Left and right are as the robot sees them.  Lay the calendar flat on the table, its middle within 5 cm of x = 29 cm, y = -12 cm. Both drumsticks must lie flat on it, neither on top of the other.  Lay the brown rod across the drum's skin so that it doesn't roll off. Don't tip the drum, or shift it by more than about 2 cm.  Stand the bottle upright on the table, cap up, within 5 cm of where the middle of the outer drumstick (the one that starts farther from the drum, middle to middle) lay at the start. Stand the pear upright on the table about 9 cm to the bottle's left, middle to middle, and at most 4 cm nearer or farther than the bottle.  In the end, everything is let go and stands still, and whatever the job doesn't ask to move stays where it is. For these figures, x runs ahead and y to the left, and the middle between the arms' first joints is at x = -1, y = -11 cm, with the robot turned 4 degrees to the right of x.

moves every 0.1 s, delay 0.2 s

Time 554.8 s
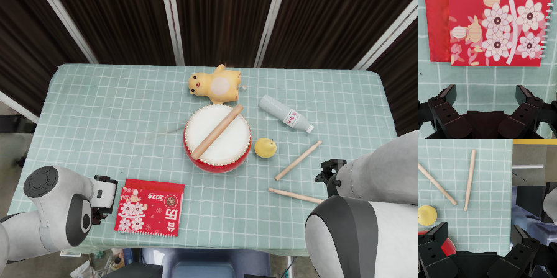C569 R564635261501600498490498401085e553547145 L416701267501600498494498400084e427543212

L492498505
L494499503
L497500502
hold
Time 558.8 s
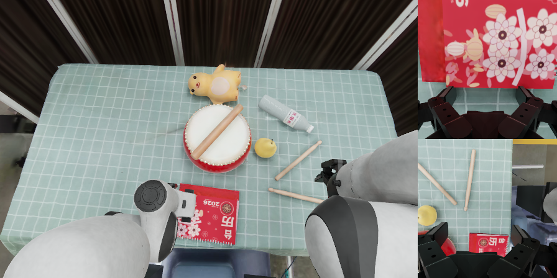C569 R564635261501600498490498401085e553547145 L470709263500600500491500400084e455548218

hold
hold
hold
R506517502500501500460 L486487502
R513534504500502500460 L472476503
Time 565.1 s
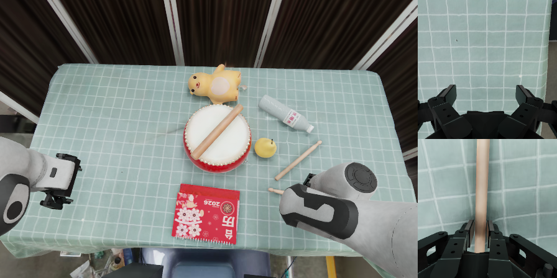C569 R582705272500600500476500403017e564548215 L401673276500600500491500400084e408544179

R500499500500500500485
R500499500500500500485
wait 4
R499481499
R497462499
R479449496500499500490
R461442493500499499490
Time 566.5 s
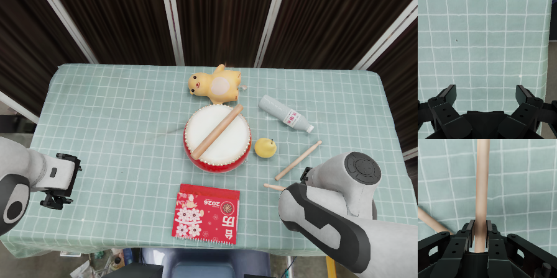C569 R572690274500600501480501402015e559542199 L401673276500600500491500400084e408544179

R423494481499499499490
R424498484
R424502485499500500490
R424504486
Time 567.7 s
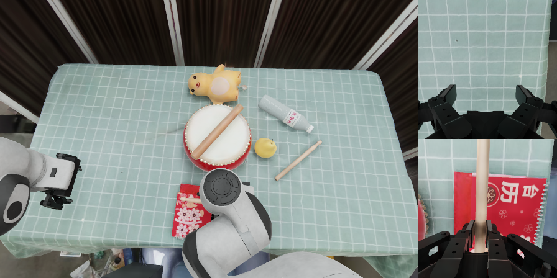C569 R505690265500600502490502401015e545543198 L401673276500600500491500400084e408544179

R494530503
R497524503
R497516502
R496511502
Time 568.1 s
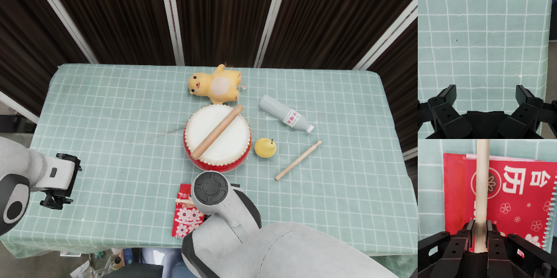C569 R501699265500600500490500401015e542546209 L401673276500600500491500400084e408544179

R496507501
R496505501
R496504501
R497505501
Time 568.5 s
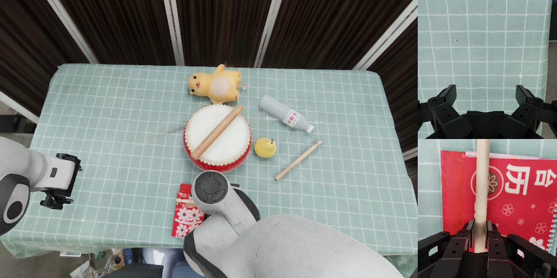C569 R501701266500600500489500401015e542548212 L401673276500600500491500400084e408544179

R497504500
R498504500
R499502500
hold
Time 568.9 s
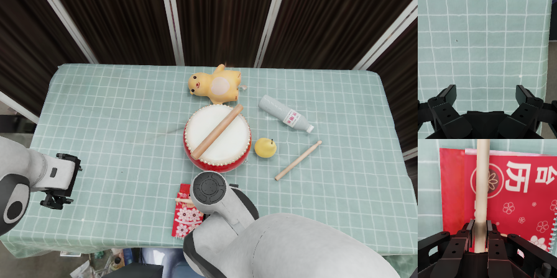C569 R501702266500600500488500401015e541548213 L401673276500600500491500400084e408544179

hold
hold
R500500500500499500540
R500500500500499500540
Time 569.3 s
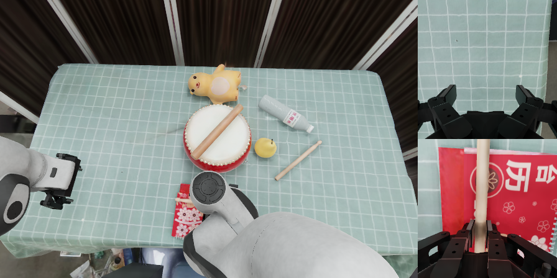C569 R501702266500600500488500401015e541548213 L401673276500600500491500400084e408544179

R506482502500499500540
R512463505500499500540
R533448513500498499540
R553437519500496499540
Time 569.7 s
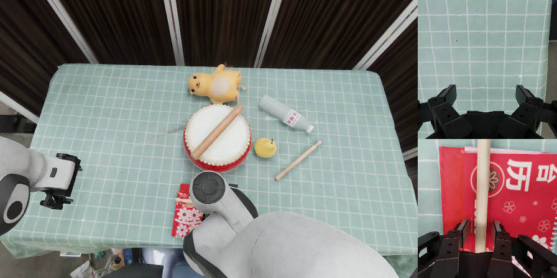C569 R500702266500600500487500401038e542548212 L401673276500600500491500400084e408544179

R568436526500495499534
R575440528500495499526
R575452533500495499518
R571462538499495500509
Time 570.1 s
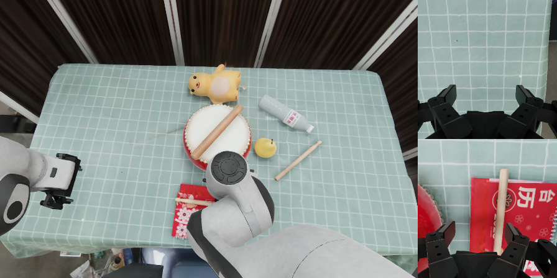C569 R513688275500600501489501401072e547543202 L401673276500600500491500400084e408544179

R563475547498494501500
R557486555497494501500
R551496563497494501500
R546506569497494500500
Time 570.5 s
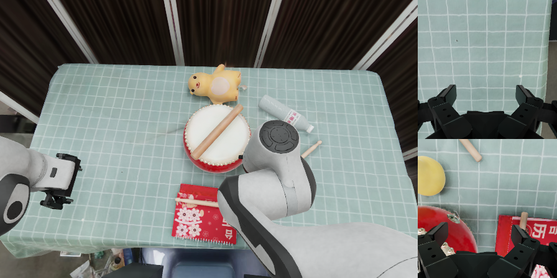C569 R535677289501600503492503400085e552542198 L401673276500600500491500400084e408544179

R538511564496494500500
R531513558496494500500
R518510538496495501500
R508505521497495501500
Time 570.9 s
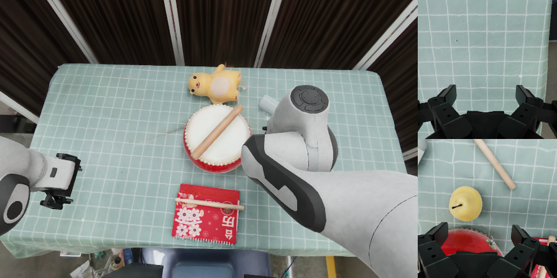C569 R549677308501600503494503400085e555546210 L401673276500600500491500400084e408544179

R502500508497496501500
R499495500497496501500
R499492497498497501500
R499492497498497501500
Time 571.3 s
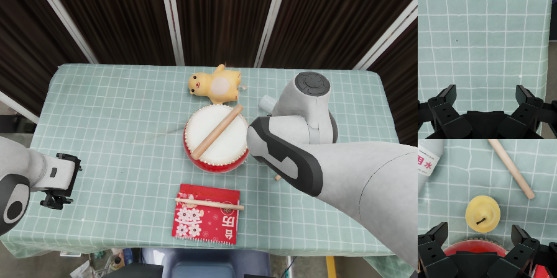C569 R553680316501600502495502400085e556550219 L401673276500600500491500400084e408544179

R499493497499498501500
R499494496
R499495496
R499496496
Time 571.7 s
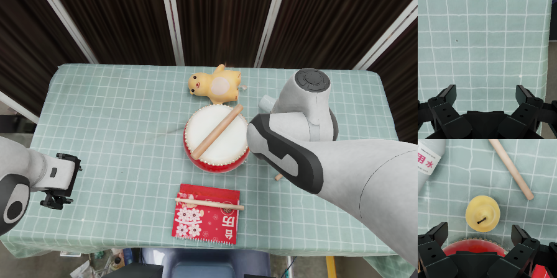C569 R553680316501600500498500400085e556550219 L401673276500600500491500400084e408544179

R499498497
R499500497
R499501497
R499502497
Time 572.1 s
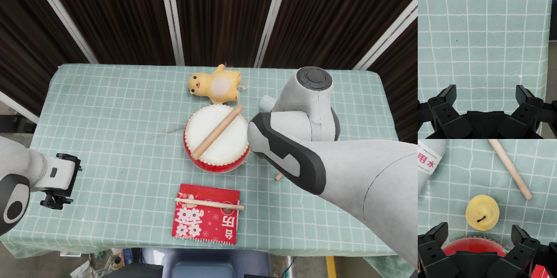C569 R553678316501600500498500400085e556549218 L401673276500600500491500400084e408544179

R500501498
hold
hold
hold
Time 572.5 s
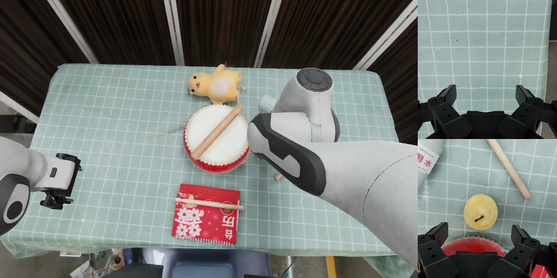C569 R553679315500600500498500400085e556549218 L401673276500600500491500400084e408544179

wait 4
R500517502
R499533502
R499544502
R499551504
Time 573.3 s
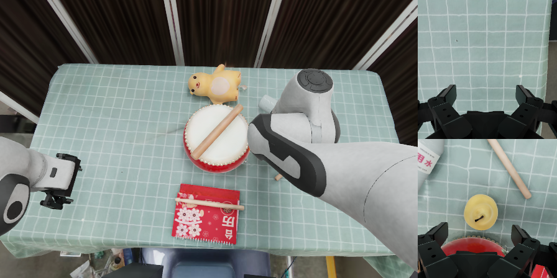C569 R553679315500600501498501400085e556550218 L401673276500600500491500400084e408544179

R500547505
R501540506
R501531507
R502524508
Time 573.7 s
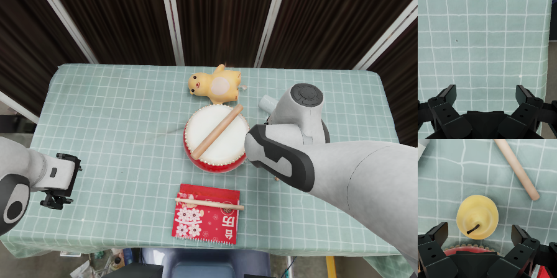C569 R552691314499600501498501400085e557553224 L401673276500600500491500400084e408544179

R502516508
R502511509
R502508509
R502507509
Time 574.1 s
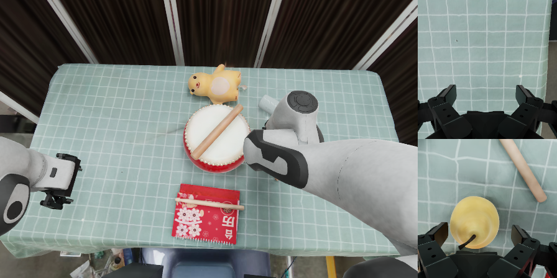C569 R552697313499600500498500400085e557555228 L401673276500600500491500400084e408544179

R502506509
R502507509
R502506508
R501506505
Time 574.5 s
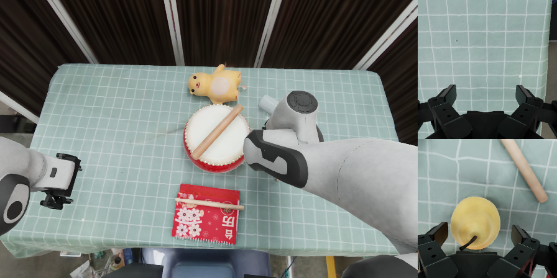C569 R552697314499600501498501400085e557556228 L401673276500600500491500400084e408544179

R500504503
hold
hold
R499497499
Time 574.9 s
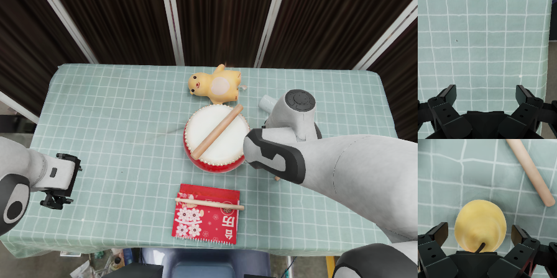C569 R553699316500600500499500400085e557557230 L401673276500600500491500400084e408544179

R500497498
R501498498
R501498497
R501498497
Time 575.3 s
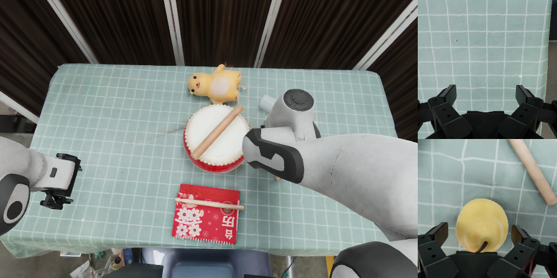C569 R553699316500600501498501400085e557558230 L401673276500600500491500400084e408544179

R500498497
R500498497
R500498497
R500498497
R500498497
R500498497
R500498498
R500499498
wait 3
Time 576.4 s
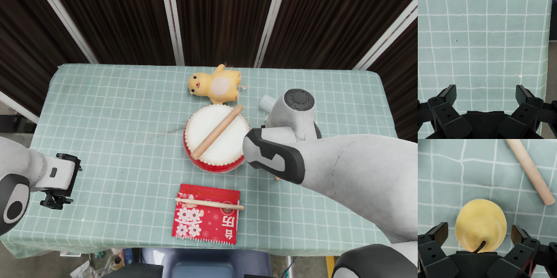C569 R553698316500600500498500400085e557557230 L401673276500600500491500400084e408544179

hold
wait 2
R500500501500499500460
R500500501500499500460
R500500501500499500460
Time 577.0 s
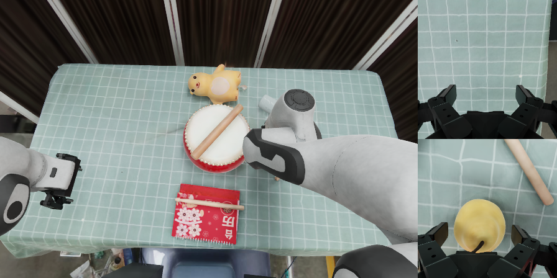C569 R553698315500600500498500400084e557557230 L401673276500600500491500400084e408544179

R500500501500500500460
R499501500500500500460
R499501500500500500460
R499501500500500500460
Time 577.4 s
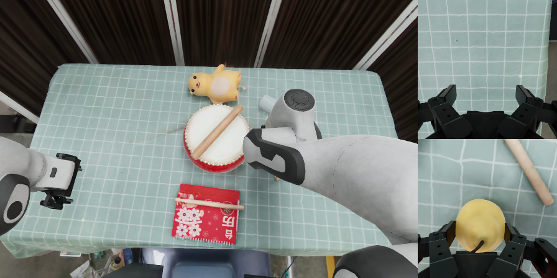C569 R553698315501600500498500400063e557557230 L401673276500600500491500400084e408544179

R499501500500500500460
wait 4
R502486492
R504471483
R507462464
R510456448
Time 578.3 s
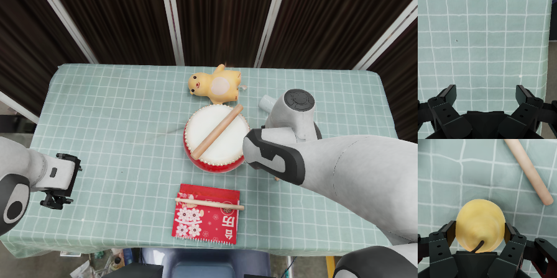C569 R553698315501600500498500400063e557556228 L401673276500600500491500400084e408544179

R512461433
R512469423
R512481419
R511490418
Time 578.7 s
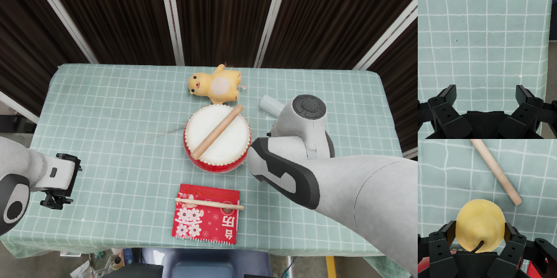C569 R555689303502600500498500400063e557549217 L401673276500600500491500400084e408544179

R511502424
R510511430502499502490
R508519449503499502490
R507523466503499502490
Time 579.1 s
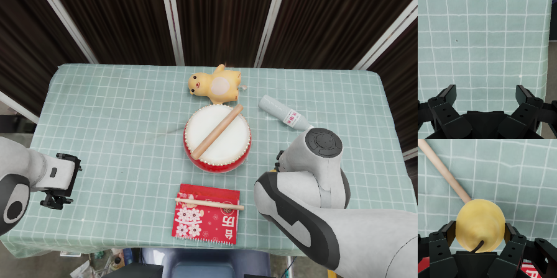C569 R558687280502600497498498400063e556543201 L401673276500600500491500400084e408544179

R505521484503500502490
R505519495
R504517502
R505517505
